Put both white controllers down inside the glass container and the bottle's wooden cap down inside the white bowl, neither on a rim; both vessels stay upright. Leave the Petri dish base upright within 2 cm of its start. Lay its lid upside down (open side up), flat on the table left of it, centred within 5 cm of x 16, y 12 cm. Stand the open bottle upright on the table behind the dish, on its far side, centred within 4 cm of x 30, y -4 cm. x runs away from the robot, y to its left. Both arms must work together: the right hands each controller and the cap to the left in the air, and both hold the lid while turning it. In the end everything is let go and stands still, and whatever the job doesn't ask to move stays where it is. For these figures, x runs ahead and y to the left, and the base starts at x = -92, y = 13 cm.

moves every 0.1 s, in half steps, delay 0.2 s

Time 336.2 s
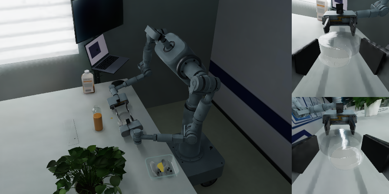C534 R457825673535514407408524468079e506798784 L464825656471515595592476532075e573800576 E500560

R506480489504502465500 L506480489519496471500
R507480487503504467500 L506482489519496471500e507500487
R507482487503504467500 L505484487518496473500
R507482486503504467500 L505484485517496470500
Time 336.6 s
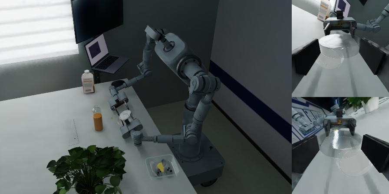C534 R458821671536507407417549472079e506798782 L465821654470507595582451529075e574800575 E500560

R508480484504506465500 L505482485517494470500
R506482483505504468500 L506484483517494470500
R506486483507502469500 L508488484514496471500
R507488481509502469500 L507490481513498469500
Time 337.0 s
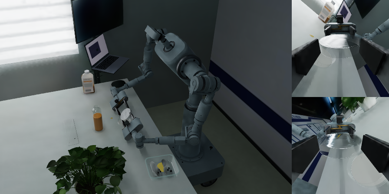C534 R459817668533501406434572478078e509799781 L467817650468501595565428523075e577800573 E500560

R507492479511500468500 L505492480512500466500
R506492477511500468500 L504494478511500468500
R504490476510500467500 L502494475511500468500
R504490476509500469500 L502494477511500468500
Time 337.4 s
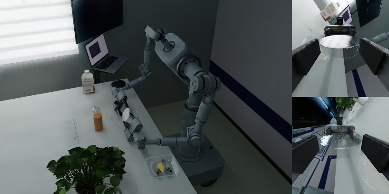C534 R461815664532501405452587485078e510799780 L468816647467500595547413516075e579800571 E500560

R502492477510500472500 L502494477511500470500
R502496475511500470500 L500496477511500468500
R501498473511500468500 L499498474510500467500
R501500473511498468500 L499502472510500467500
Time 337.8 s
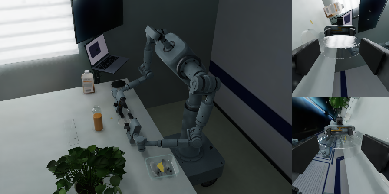C534 R461814659532501405475597493078e509799777 L468814642467500595524403508075e580799567 E500560

R501500473510498467500 L499504474511500468500
R499500472512500466500 L497504473512498466500
R499502472512500466500 L497504471512498466500
R497502471510500467500 L497504471511500468500
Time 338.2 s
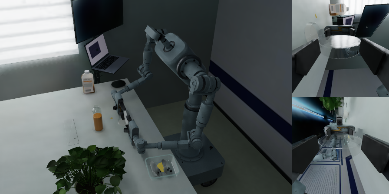C534 R461815653532501405502600502078e507799774 L468814636467500594498400499075e579798562 E500560

R497500471511500468500 L495504473511500468500
R497500473511500470500 L494502475511500468500
R499500474510500472500 L496502475509500469500
R497500473511500470500 L496504475509498469500
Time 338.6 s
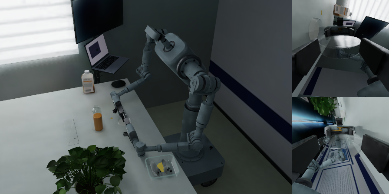C534 R460816647532502405530595512078e505799770 L467815630467500594470405489075e579797558 E500560

R495500473511502468500 L495504473510496467500
R495504477514510471500 L496506475505492468500
R498506482517514476500 L497508480502486471500
R502508484519514477500 L500510481500486470500
